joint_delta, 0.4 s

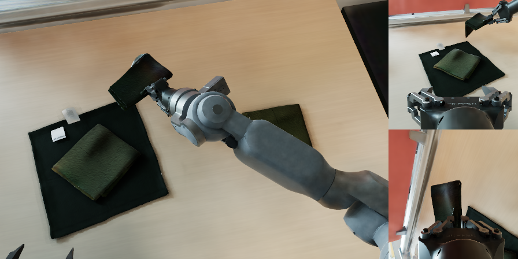R joints -27 78 -24 86 123 19 52, 637 89 144, 66 38 -65, -56 -33 -76, 14. L joints 129 -71 -73 -136 -28 32 30, 295 343 166, 77 -21 -60, -26 -97 1, 102. Camera 109 75 1003, 42 -8 -90, -19 -98 0

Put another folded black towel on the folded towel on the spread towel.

R505530473494499487499486
